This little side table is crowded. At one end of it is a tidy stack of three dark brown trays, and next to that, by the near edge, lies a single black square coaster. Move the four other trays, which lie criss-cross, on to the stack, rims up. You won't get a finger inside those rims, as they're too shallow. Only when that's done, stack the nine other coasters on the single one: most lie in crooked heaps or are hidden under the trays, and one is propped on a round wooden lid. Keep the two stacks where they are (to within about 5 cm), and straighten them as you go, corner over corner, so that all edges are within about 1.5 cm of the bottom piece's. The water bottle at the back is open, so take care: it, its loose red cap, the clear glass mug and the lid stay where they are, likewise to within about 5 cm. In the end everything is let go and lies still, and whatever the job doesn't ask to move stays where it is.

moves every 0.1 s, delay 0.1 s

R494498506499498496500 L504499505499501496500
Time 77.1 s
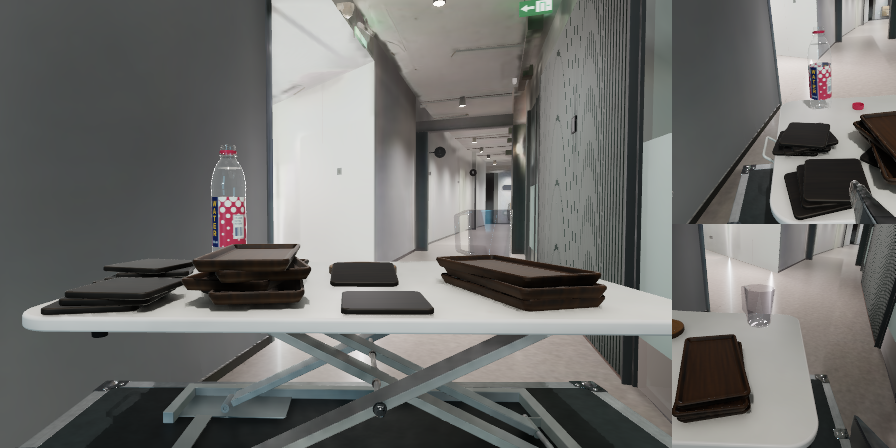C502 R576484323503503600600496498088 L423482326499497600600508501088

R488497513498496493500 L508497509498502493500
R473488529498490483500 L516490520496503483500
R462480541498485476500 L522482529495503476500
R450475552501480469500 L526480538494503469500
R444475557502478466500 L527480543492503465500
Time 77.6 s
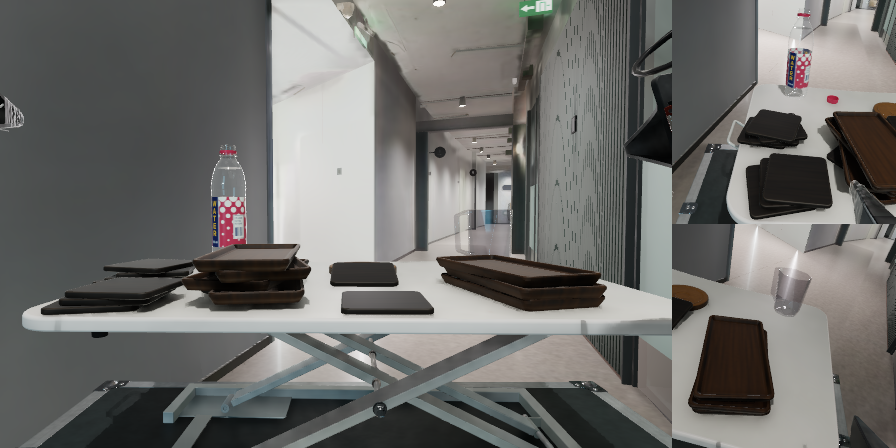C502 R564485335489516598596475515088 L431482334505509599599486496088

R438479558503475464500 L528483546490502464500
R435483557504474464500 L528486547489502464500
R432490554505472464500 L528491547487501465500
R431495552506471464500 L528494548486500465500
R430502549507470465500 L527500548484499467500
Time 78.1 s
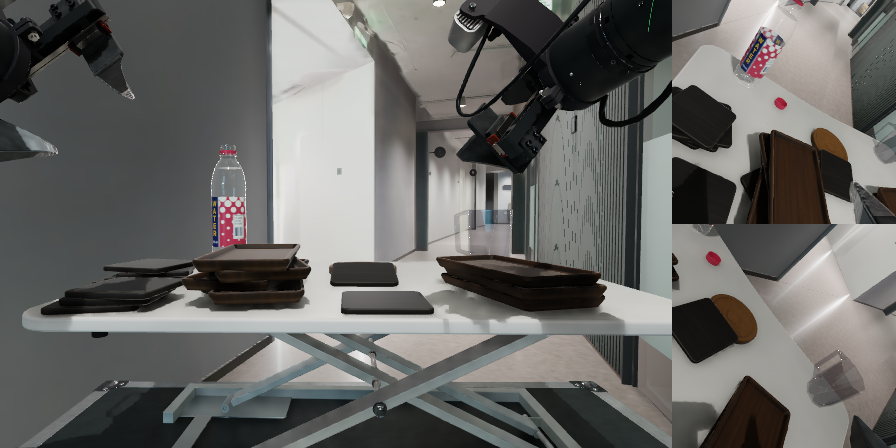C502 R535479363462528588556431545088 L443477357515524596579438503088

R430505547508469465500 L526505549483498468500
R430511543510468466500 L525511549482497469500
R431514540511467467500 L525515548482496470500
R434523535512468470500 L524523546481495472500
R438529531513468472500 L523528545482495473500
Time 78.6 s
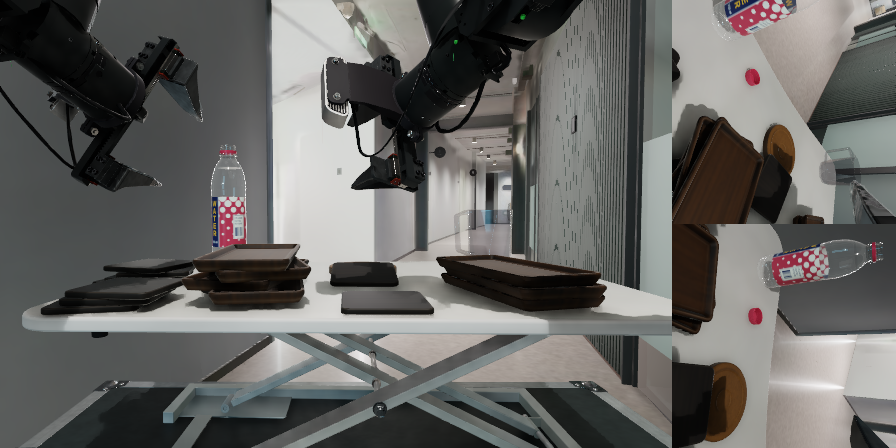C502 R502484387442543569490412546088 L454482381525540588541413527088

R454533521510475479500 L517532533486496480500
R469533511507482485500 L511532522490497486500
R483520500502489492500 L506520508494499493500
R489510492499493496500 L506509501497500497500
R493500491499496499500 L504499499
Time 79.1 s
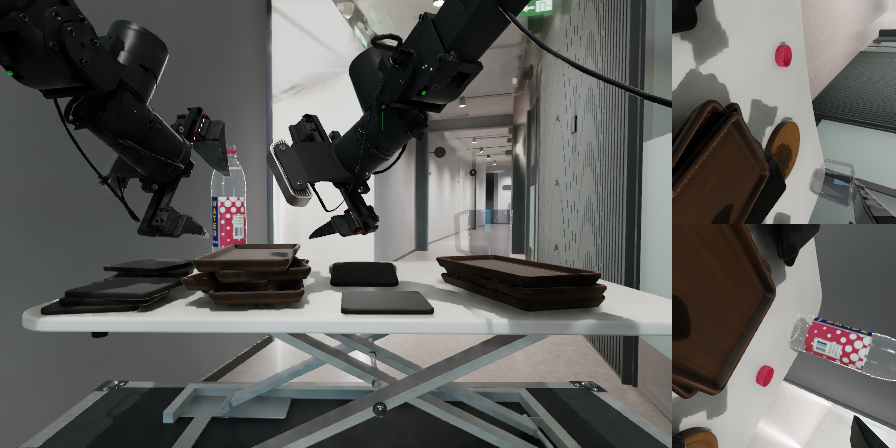C502 R487499395436553555456416530088 L460497392530550581519414546088

R494497495 L502498500
R497496497
R498496497
R497496497
R497496497
R498496498
R498496498
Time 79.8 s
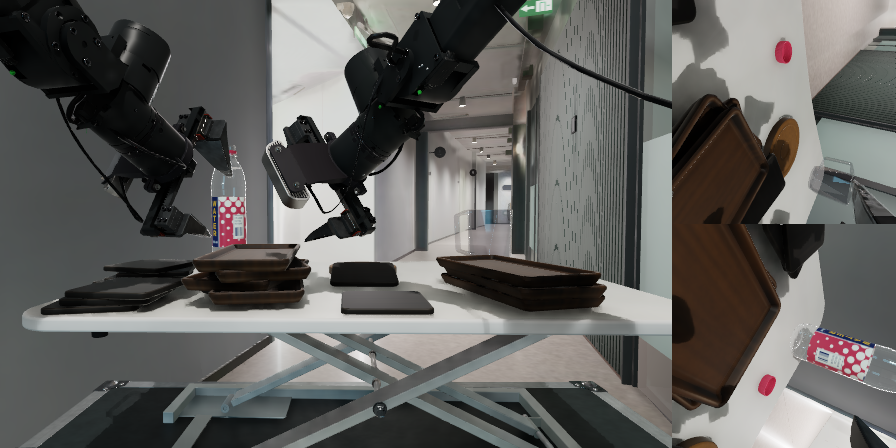C502 R485500393435554553454416530088 L461497392531550581519414547088

R500496499
R500496500
R500497500
hold
hold
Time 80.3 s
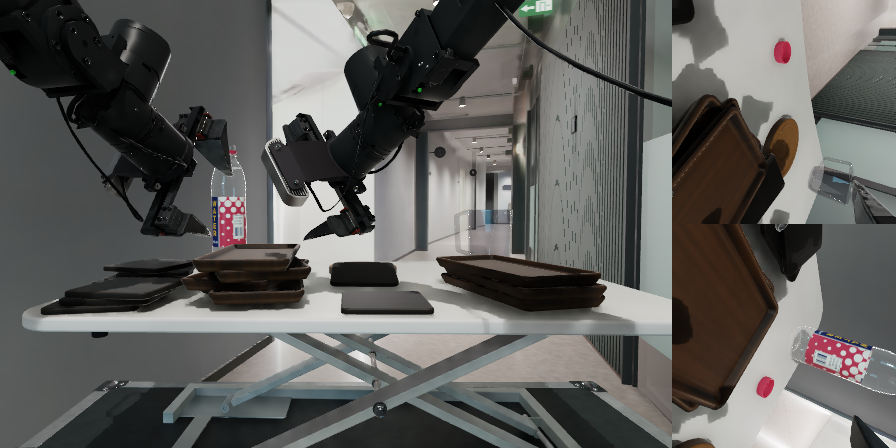C502 R485499393434554553454416530088 L461497392531550581519414547088

R499499502 L498502501
R497500503500501501500 L495504503
R496504499499501500500 L497507500499501500500
R495510494496500499500 L502509497498501501500
R497510496497500498500 L504506497
R500509499497501499500 L503506497
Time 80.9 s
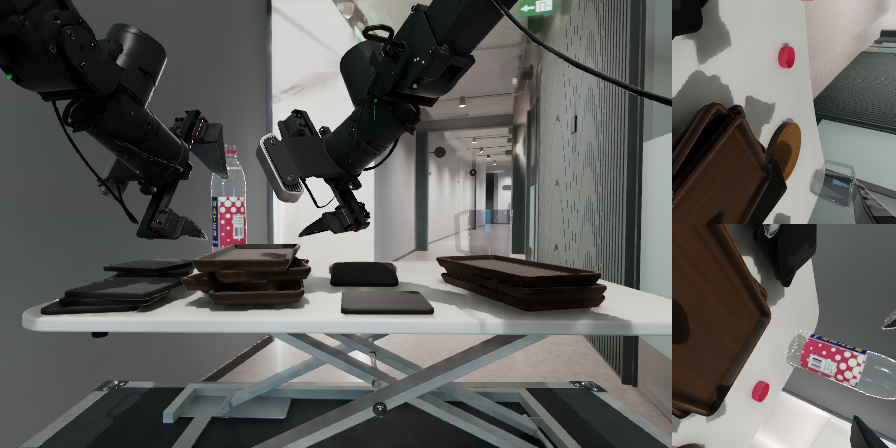C502 R483499392434554552454416529088 L460498392531551580519414547088

R501506501 L501505498
R501506501 L500505498
R501506501 L500505498
R501506501 L500504498
R501505501 L500503499
R501504501 L500502499
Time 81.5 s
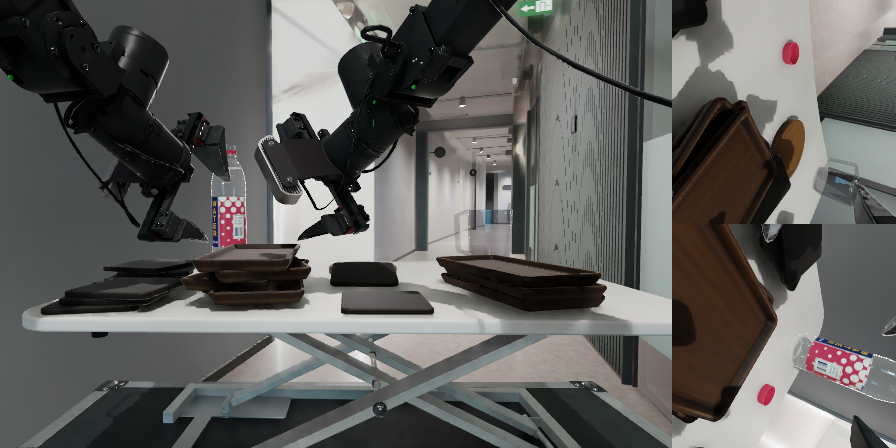C502 R483500392434555551454417531088 L460499392531552580519414548088

R501502501
hold
hold
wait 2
R500504496498499498500 L502503497498501500500
R499509491496499497500 L504507495496501501500
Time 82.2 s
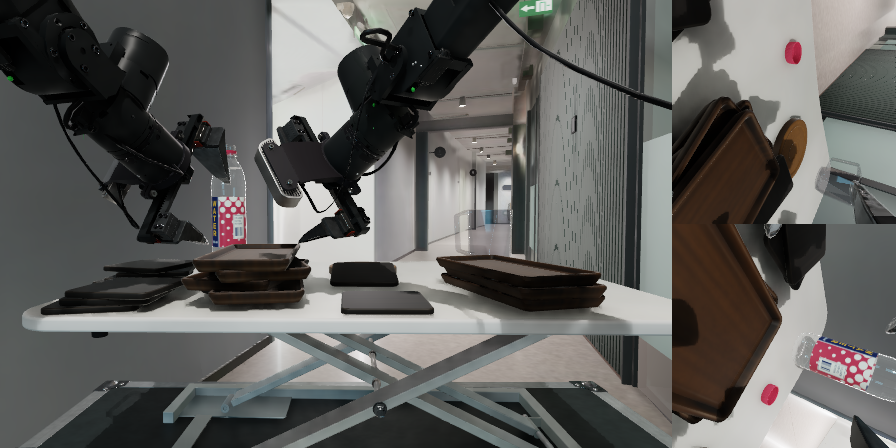C502 R483501392435556551454417532088 L460499391531552580520415548088

R497513486494498496500 L504512491493502502500
R496515483493497496500 L504514489492502502500
R495511485494497497500 L504509492495502501500
R493507488496497498500 L507504495497502500500
R490503489498497499500 L510501496
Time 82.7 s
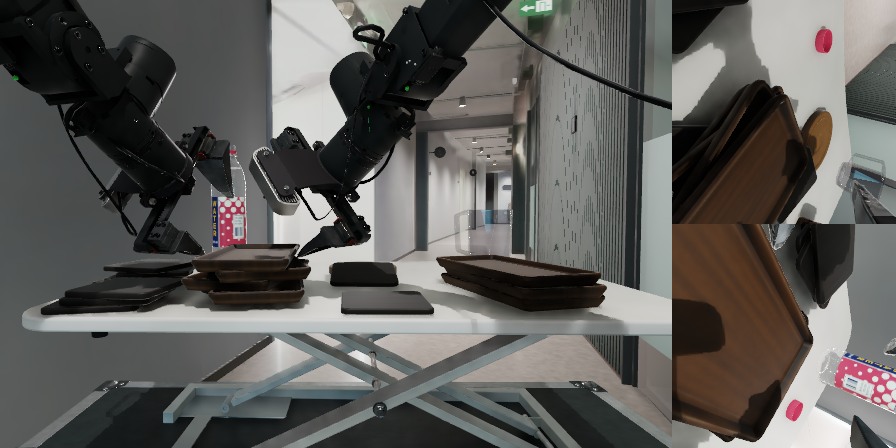C502 R483505387437563545449422538088 L462504388531559574523420555088

R487500489500496500500 L512500496499503500500
R486497490500496501500 L512498497500504498500
R483494488500494503500 L515496496500505496500
R481492487500493504500 L518494496500506494500
R479489486500492505500 L520492496500507494500
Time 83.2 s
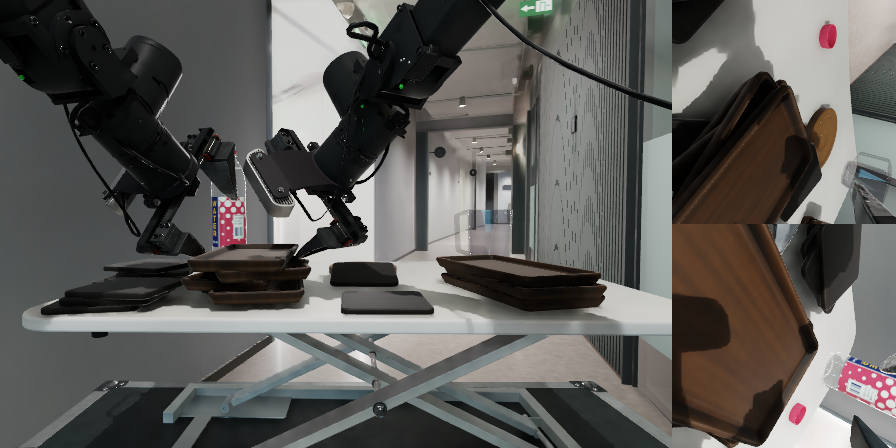C502 R482506386438564545448423538088 L463505387530560574524420555088

R480484486500492505500 L521487496500507494500
R480479486500492506500 L522482495500507493500
R485469486500491506500 L529471495501508493500
R489459486501491507500 L535461496501508492500
R507456487501491507500 L553458496502508492500
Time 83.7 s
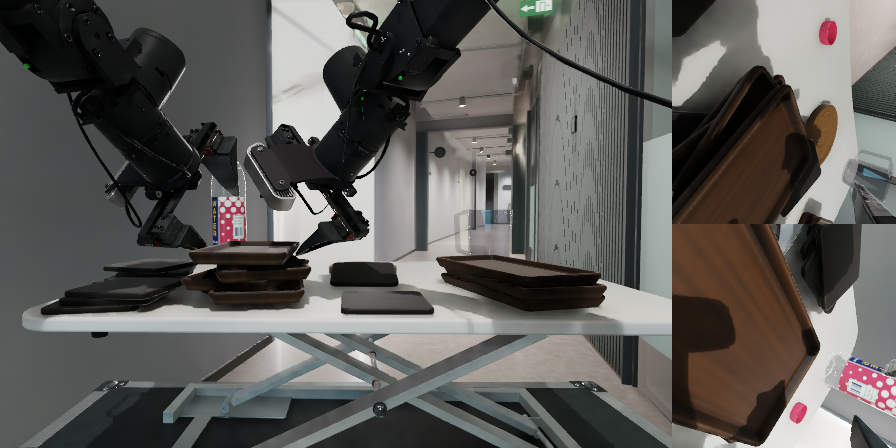C502 R483503386439566544447425539088 L464501387531562572525422557088

R521460486501491507500 L566461494502508492500
R533472485500491507500 L579472491501510492500
R536482486499492507500 L583482489500512492500
R537488488499493508500 L584488488501515493500
R538488489500494508500 L584488487501517492500
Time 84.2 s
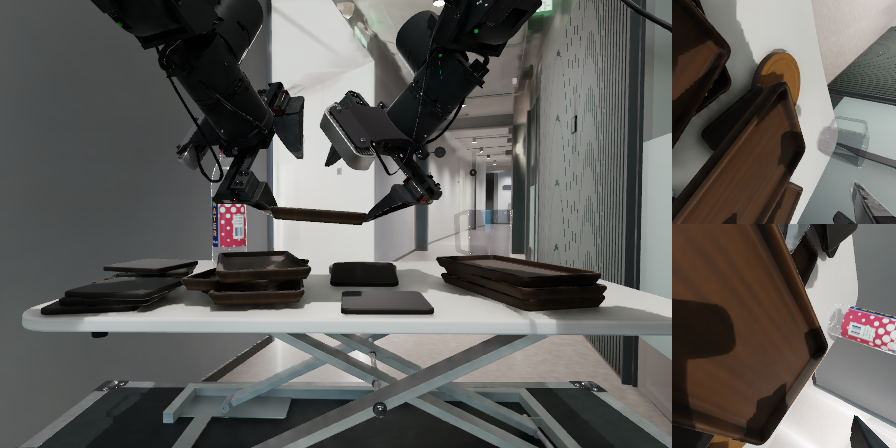C502 R506495386441566547449425542088 L488491387535559572527420553088

R538487491501494509500 L584487486502518492500
R537485492502495509500 L584487485502518493500
R538486493501495509500 L584487484501518493500
R537486493501494509500 L583489483501517494500
R535489491501493509500 L580492484500515494500
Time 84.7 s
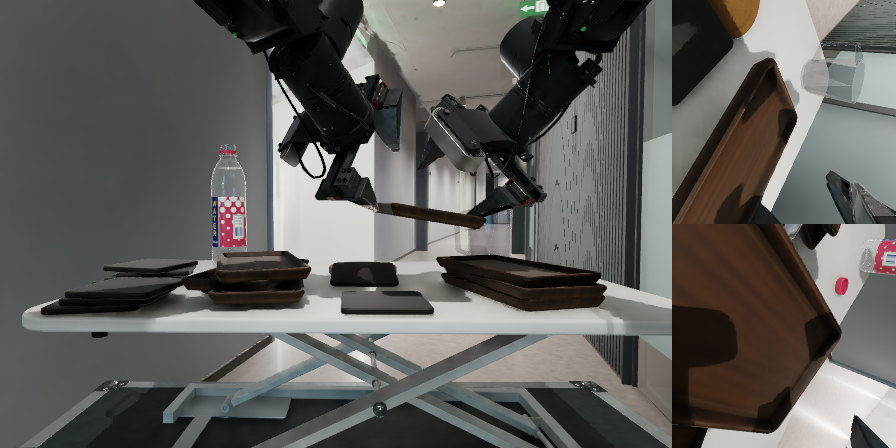C502 R536495388445566551453425547088 L519489386548556567534417545088

R534492490501492509500 L578496483499513495500
R525499490501491509500 L566505485499509495500
R517507490501490509500 L556514486498506495500
R499515491501489509500 L538520489498504496500
R487517491501489509500 L526520491499504496500
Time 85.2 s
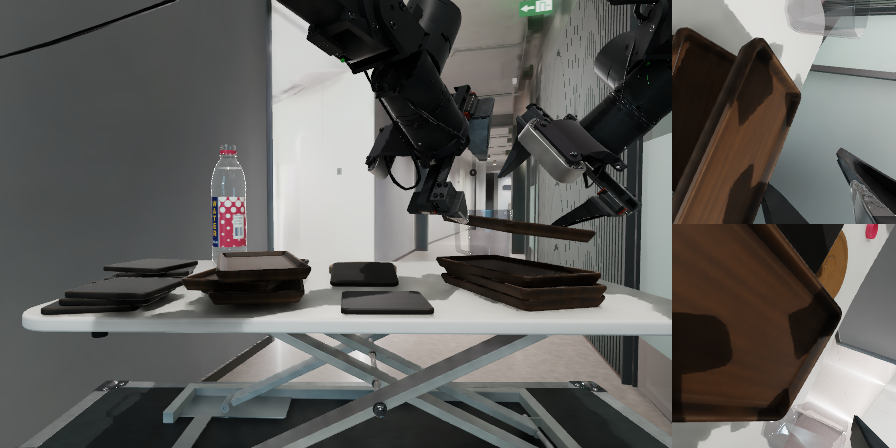C502 R561500388448567553455425549088 L544495383554556562538417542088

R479510492502490509500 L517509494500503494500
R478505493502491509500 L516501496502503493500
R478501493501492509500 L514497495502503493500
R479500493501492509500 L513496495502503494500
R482499494501493508500 L512496496501503495500
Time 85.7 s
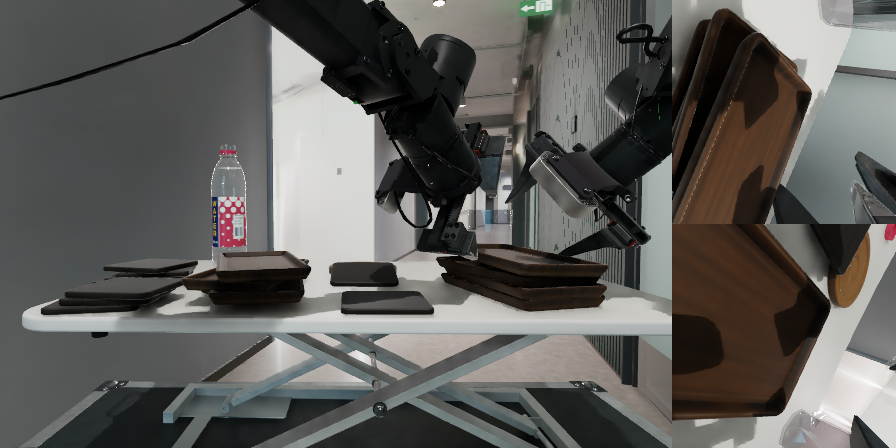C502 R563507388447566553454425547088 L545504383553558561539419543088

R485499495501493506500 L510496497501502496500
R488498496500494505500 L507496497501502497500
R491499496500495504500 L504497497500501498500
R494498497500496504500 L502496497
R497497497500496503500 L499495496
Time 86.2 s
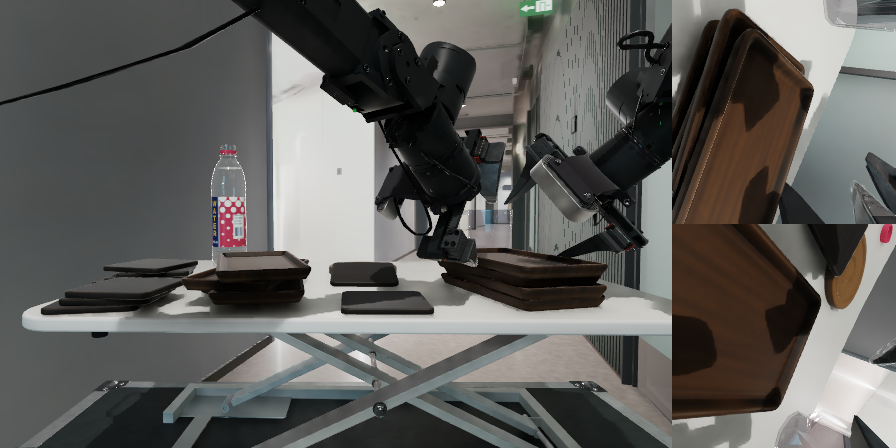C502 R562507388445564554454423545088 L545506383553558561539419543088

R501494498500497503500 L496490496
R504492499500498502500 L494482498
R503488499 L495474501502500497500
R500484498 L496472502502500497500
R498488497 L497480501
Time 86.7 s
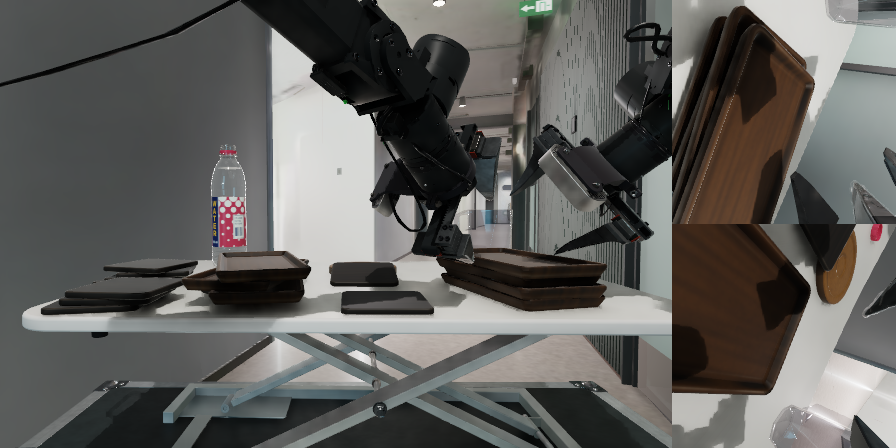C502 R564504389443563553455422544088 L544504381554558560539419543088

R497493497 L499486501
R497496497 L500490501
R497496498 L499491501
R497496498 L499492501
R497496498 L499493501
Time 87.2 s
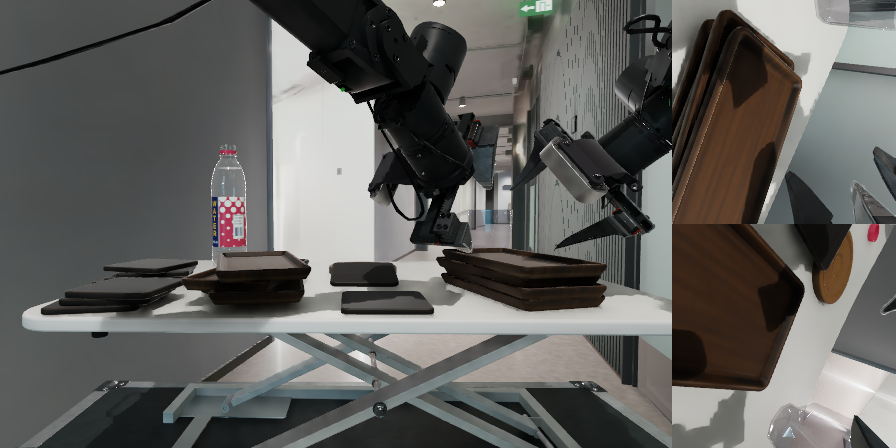C502 R564503389443563553455422545088 L543501381555558560539418543088

R498497498 L499493501
R499497499 L500495500
R499498499 L500497500
hold
hold
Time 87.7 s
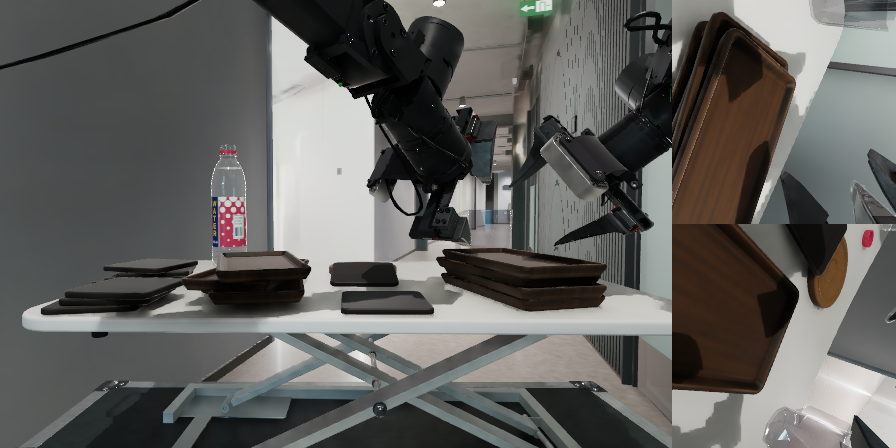C502 R564502388442562552455422544088 L543500381555557561538418543088

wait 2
R494497501 L494496501500499500500
R489493501500499500500 L489493502500498500500
R470493503501498501500 L469495504500495500500
R455495505502498501500 L452500507501492500500
R441497507504497502500 L437501512502490499500
R437498508504498502500 L432498514503488498500
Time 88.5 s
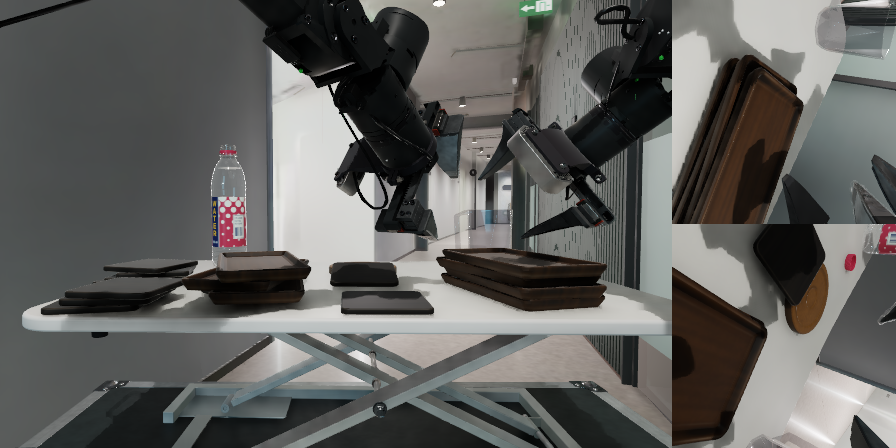C502 R550500389438560550454420540088 L530498382551558563536418545088

R436497510505499502500 L431497513504488497500
R435499511505499502500 L431498512504488498500
R436502511504499502500 L432500511503489498500
R436500511504499502500 L431500511503489498500
R436498511504499503500 L432500511503490498500
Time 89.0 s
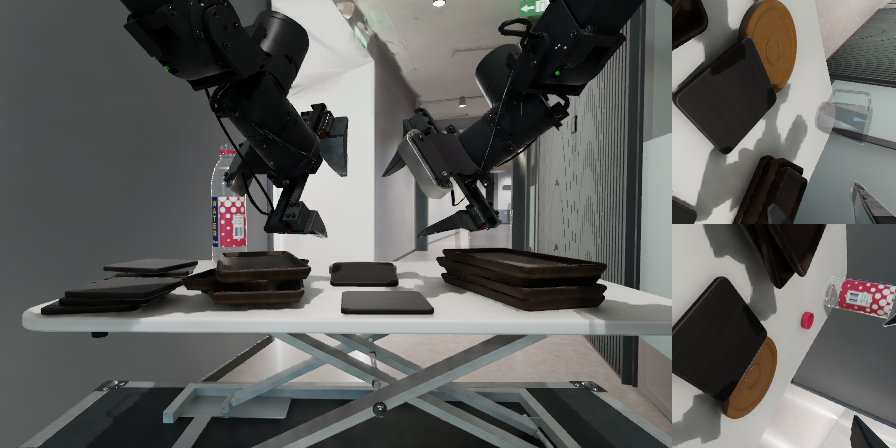C502 R518498391432555549455416531088 L496497387539554574525416548088

R435499511504499503500 L432501511503490499500
R438501511504499502500 L436501509503490499500
R440501511504499502500 L438502508503491499500
R457507509503501502500 L455508506502494500500
R473514508502502501500 L471515505502496500500
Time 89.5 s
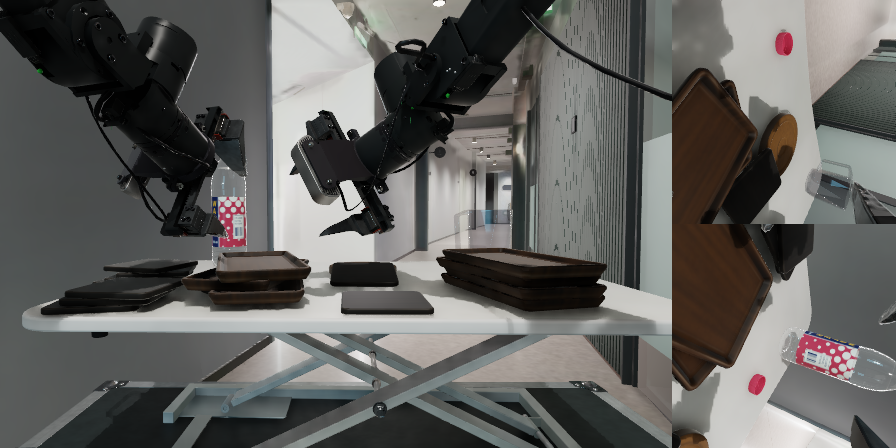C502 R488498394427549548456413522088 L464497392526551582515414548088

R489515504499502500500 L492516499499499500500
R496512501498502499500 L503515495497501501500
R499505500 L506512495497502501500
R500504501 L504511496497501501500
R501504502 L501509498
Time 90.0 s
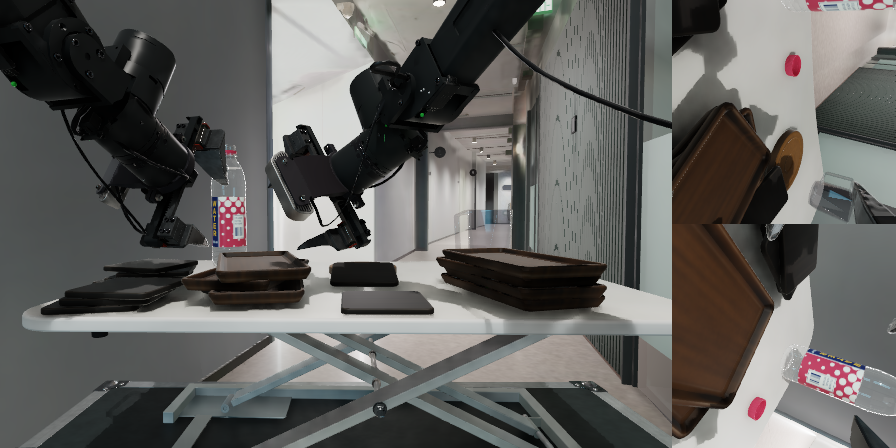C502 R483502394427550547456413523088 L460500391525551582515414549088

R501503502 L500509498
R501503502 L501508499
R500503502 L501508499
R499502501 L501507499
L500504499
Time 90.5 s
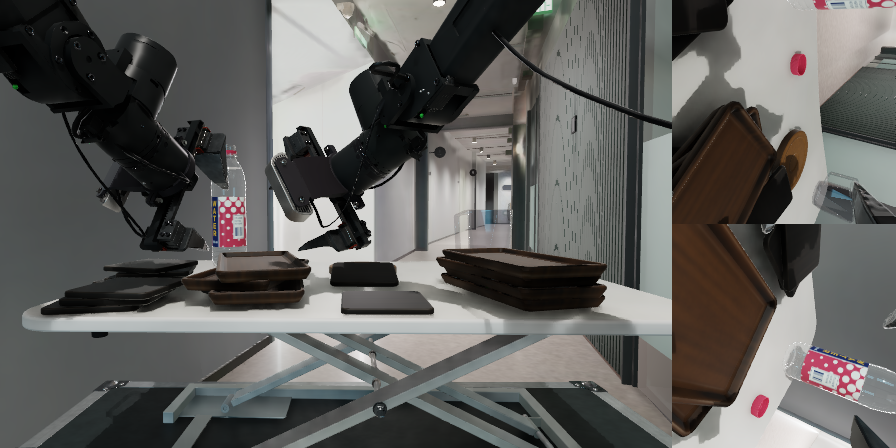C502 R483503394428550548456414524088 L460501391525552582515415550088

L500502499
hold
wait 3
R500503497498499499500 L501505497498501500500
R500507495496499498500 L503509494496501501500
R500512491494499497500 L505513491494502502500
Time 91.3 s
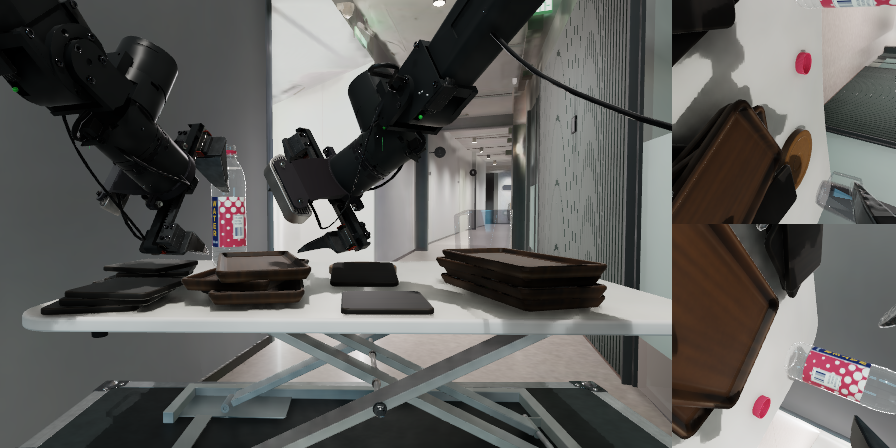C502 R483504394428551548455414525088 L460503390525553581516415551088

R500515487492499496500 L506515488492502502500
R498512488494498497500 L506511491494502501500
R497509489495498498500 L507506493497502501500
R494509487496497498500 L510501495499503500500
R490509485496497498500 L513500495499503500500
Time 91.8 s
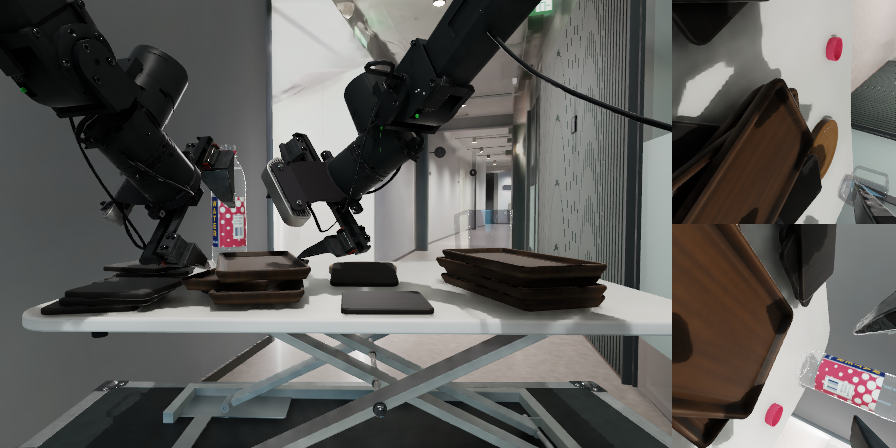C502 R482506392429554545453416528088 L463507387526560576519420557088

R489507484495496499500 L512497497500503498500
R490506484495495500500 L511493499501504497500
R493504486495495501500 L513490500502504495500
R493502487496495501500 L514488500502505495500
R494497489496496501500 L513483501502504495500
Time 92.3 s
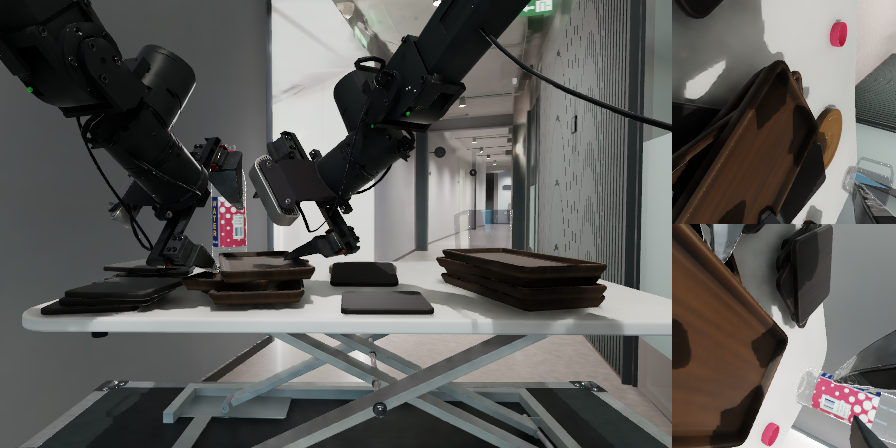C502 R478506388427554541453416527088 L466508385528560574520420557088

R496492491497497500500 L511479501502503496500
R502482492497498500500 L514471501502502497500
R507472493498498501500 L518464500502502497500
R522469493498498501500 L534460500503503497500
R535471492498497501500 L546462499502503497500
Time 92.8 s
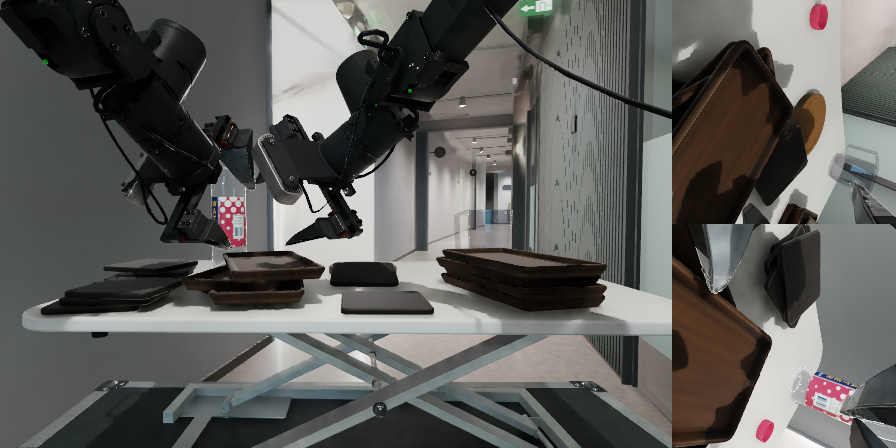C502 R481499388427555540453417529088 L471499386531559574519420556088

R549482492498498501500 L560472496502507497500
R555493492498501500500 L564482496502509498500
R558501493497504500500 L565490496502512498500
R559501495498506500500 L565491497502514498500
R560499497499507500500 L566490497503517498500
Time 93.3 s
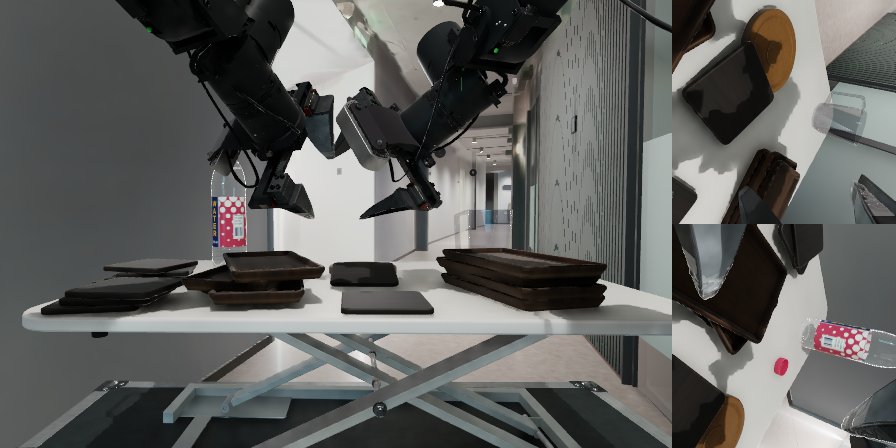C502 R506493387429555544456417534088 L498491384541557571525418552088

R560499497499508500500 L566491496504519499500
R560499497500508501500 L565492494503518499500
R560498498500508501500 L564494494502517499500
R559497499500506501500 L562496494501514500500
R560497498500505501500 L561498494501511500500
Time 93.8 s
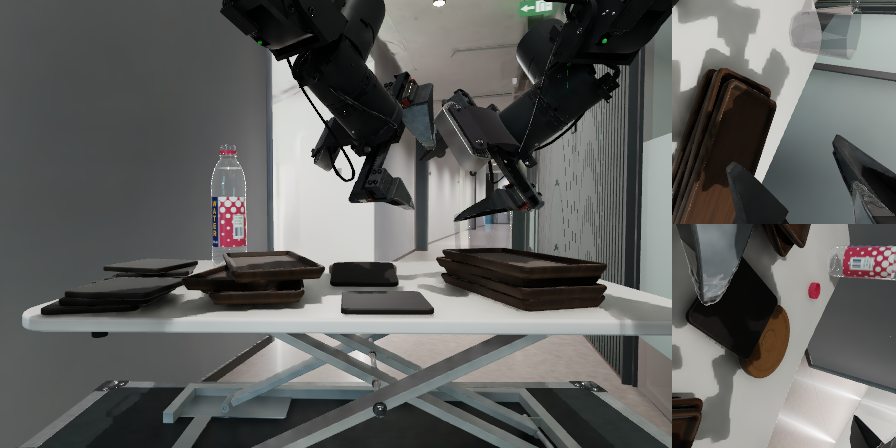C502 R536493388437556554462418543088 L529489383560554560535416540088

R554503496 L552504495500506501500
R547507496500500500500 L544509496499503501500
R528514495 L526516499
R515521496 L513520501
R503519496 L504515503
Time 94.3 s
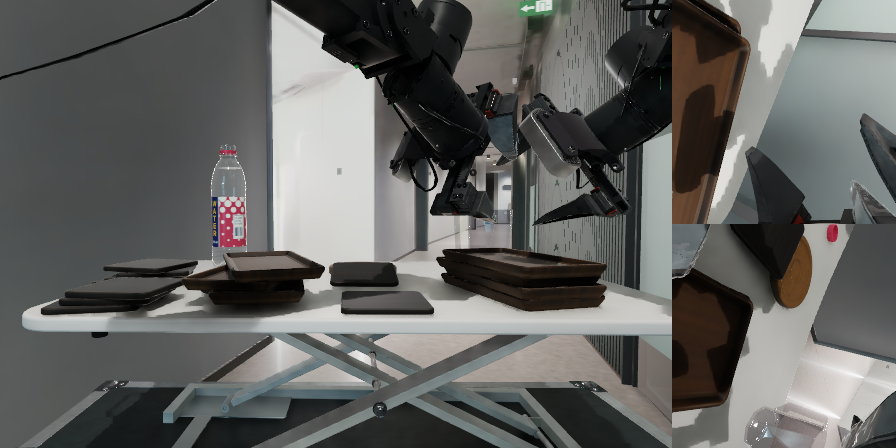C502 R558496388441556558465418544088 L551494381564555553540416537088

R500514497 L501507504
R499509499 L500503503
R500508499501499500500 L499504503501498499500
R503506499501500499500 L497503504501498500500
R505505501501501498500 L495504504501498501500
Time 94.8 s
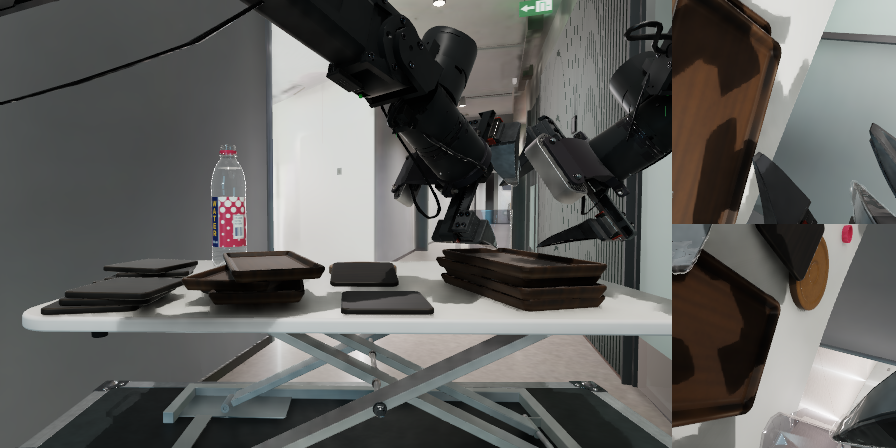C502 R559502388440556557465417544088 L551500381563556554541417538088

R508503502501501498500 L494505503
R509503502501501497500 L492502504500498502500
R510502502 L492495504
R509500502501501498500 L490494503
R510497501 L488490501
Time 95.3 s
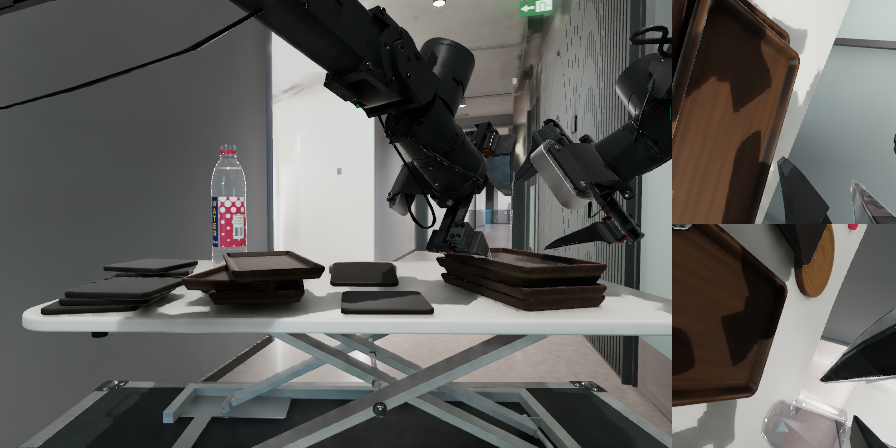C502 R563503389443557560463418543088 L549504381561558554542418540088

R510494501 L488487501
R507489500 L491480501
R503486498 L494474501
R500491496 L497479500
R500494496 L499485501
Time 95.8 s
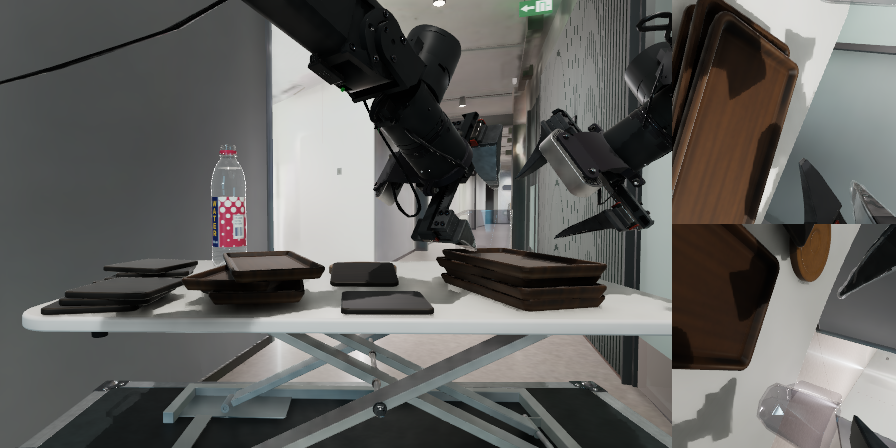C502 R566499391445557561463418543088 L545500381560559555542419540088

R499497496 L499490501
R499497497 L499491501
R499497497 L499492501
R499497497 L499492501
R499497498 L500492501
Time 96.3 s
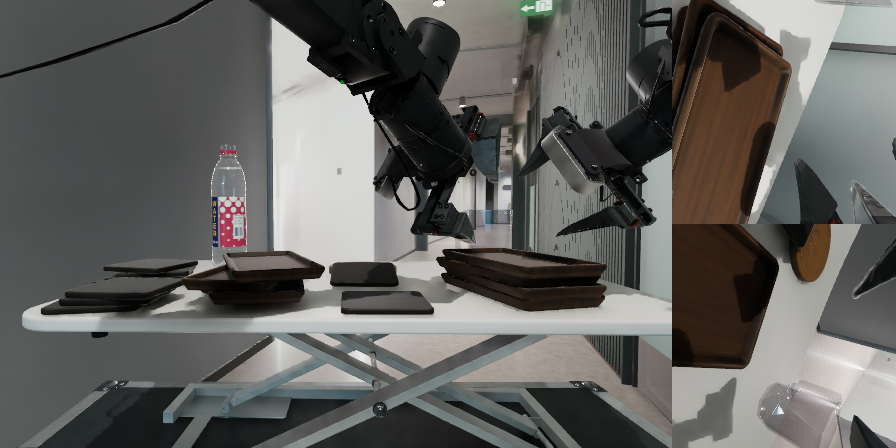C502 R566499390445557560463418544088 L545499381560558555542419540088

R499498499 L500493501
L500496500
hold
hold
hold
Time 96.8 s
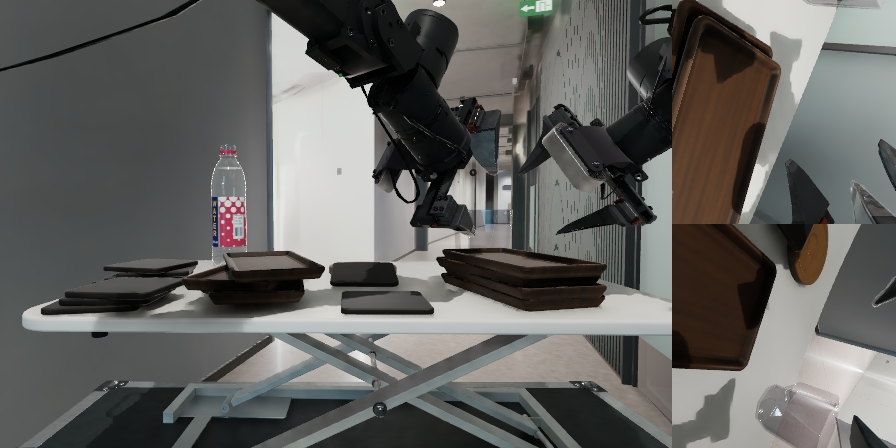C502 R566498390444557560463418543088 L545497382560557556542418539088

hold
R493500501500499500500 L493501501500498500500
R485500501500498500500 L485501502500497500500
R466500502501496501500 L467499506501493499500
R452500504502495501500 L452496511502489498500
R440500506503495500500 L438495515503485497500
R436500508503495500500 L432494515504484496500
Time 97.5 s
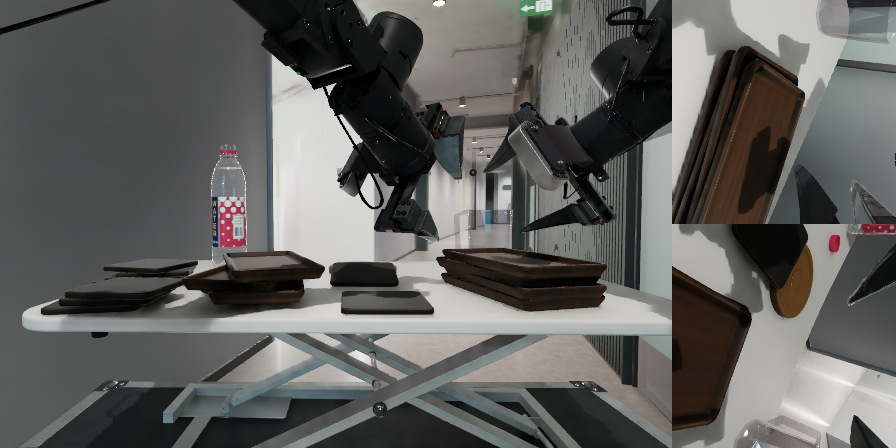C502 R552497390439555557460417538088 L531498382555559560539419544088

R434502508503495500500 L430495514504484497500
R435504509503495501500 L430495514504484497500
R435503509503496501500 L430496513504484497500
R435502509503496501500 L430497512503485497500
R434502509503495501500 L430498512503485498500
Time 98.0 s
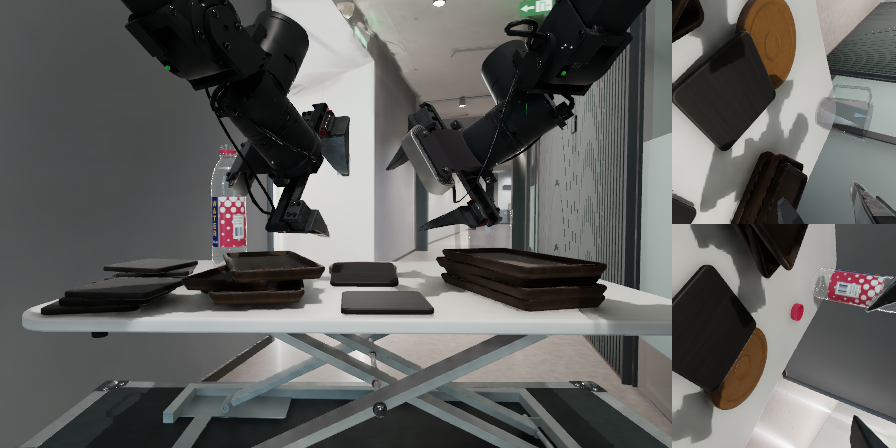C502 R519496392432551552457414528088 L497497387540554573526416548088

R434502509503495501500 L430498512503485498500
R438505508502496500500 L434500511503485498500
R442506508502496500500 L437501510503486499500
R460514506 L456508507503490499500
R477523504500500500500 L473515505502493499500
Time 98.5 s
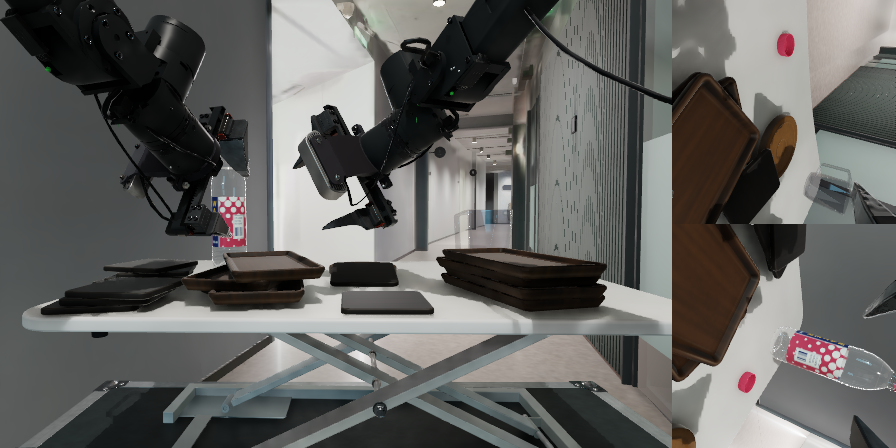C502 R489497395425548546456412519088 L465497391524551582513414550088

R491521502498501499500 L493515500500498500500
R496514499497501498500 L502514497497500501500
R498507499 L504510498
R499506500 L503508498
R500505502 L501506500
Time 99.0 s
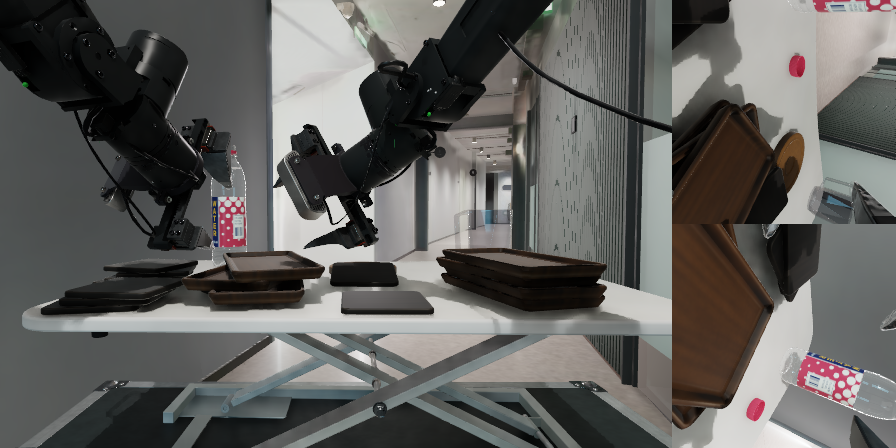C502 R485502394425550543454414520088 L462501391522552583512414550088

R501505502 L500505501
R501505502 L500505501
R501505502 L500505501
R500504501 L500503501
R500502501
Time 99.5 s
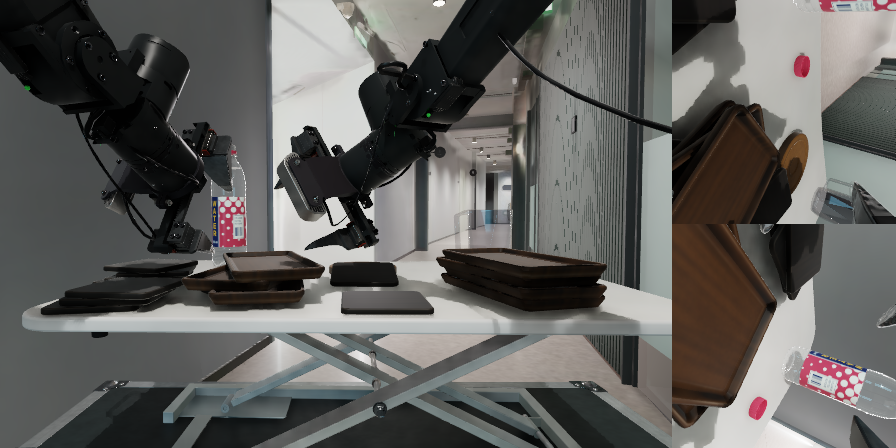C502 R485503394426551544454414521088 L462502391521553582513415551088

hold
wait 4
R500504497498500499500 L503504496498501500500
R500508493496500498500 L506508493496502501500
R500513489493499497500 L508513489494502502500
R501516487491499496500 L507515487493502502500
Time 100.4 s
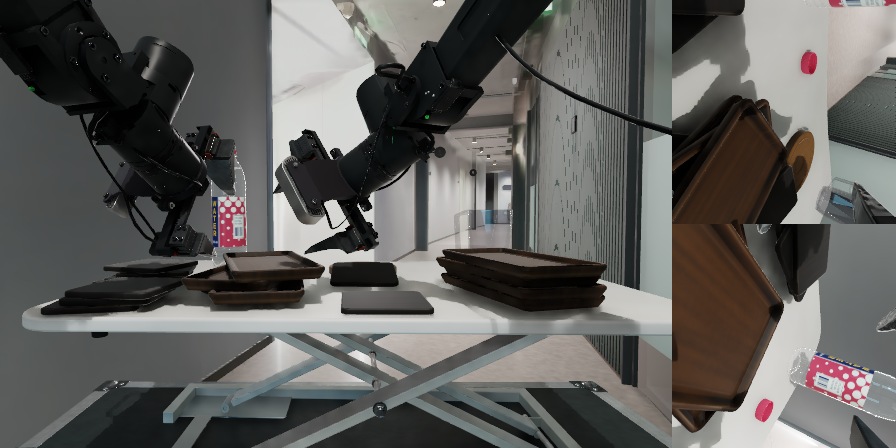C502 R485505393427553543453415524088 L463504389522555581514416553088

R500511489494499497500 L507511489495502502500
R497509489495499498500 L507508492497502501500
R494509487495498498500 L510504493498503501500
R491509485495497498500 L512503493499503500500
R490507484495496499500 L511499496500503499500
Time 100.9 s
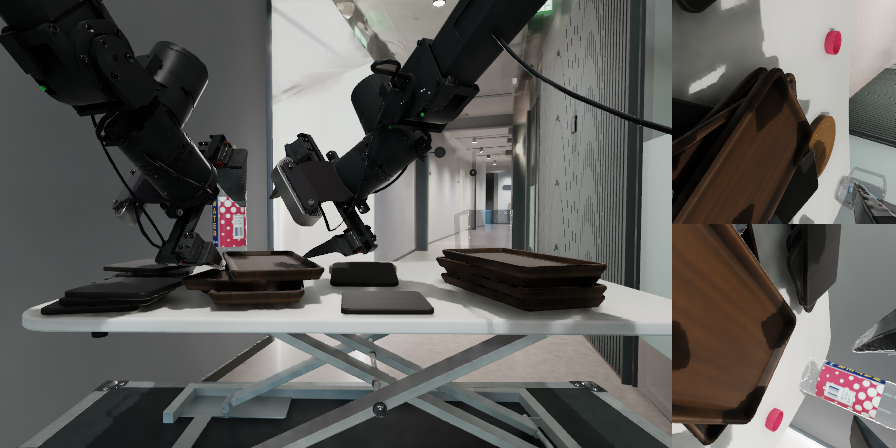C502 R484506391427555541451417526088 L467507386523560577517420557088

R491505484495495501500 L512495498501504496500
R492504485495495501500 L513493499501505495500
R492503486495495501500 L514490499502506495500
R494498488496496501500 L513485500502505496500
R496493490497497501500 L512481500502504496500
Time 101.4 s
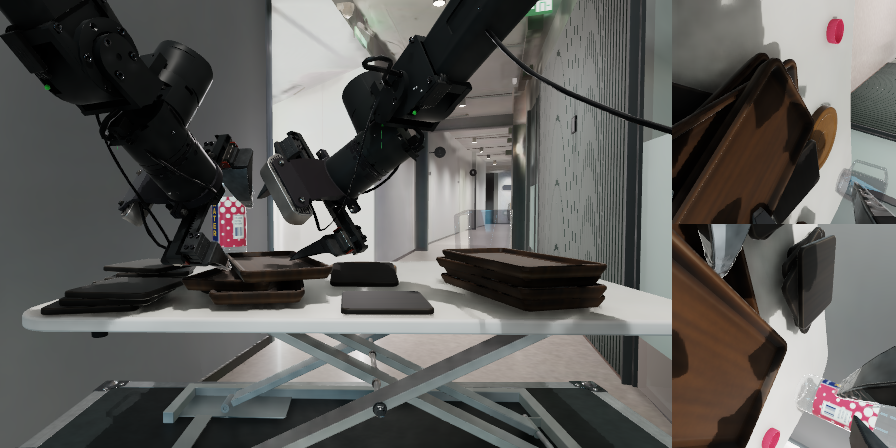C502 R480506388425555536451417526087 L469507385526560576517420557088

R502482493497498501500 L514472500502503497500
R506472492498497501500 L519463500502503497500
R522464495 L530464498501502498500
R538464498500499501500 L538470496
R552476498499502500500 L551481494499505499500
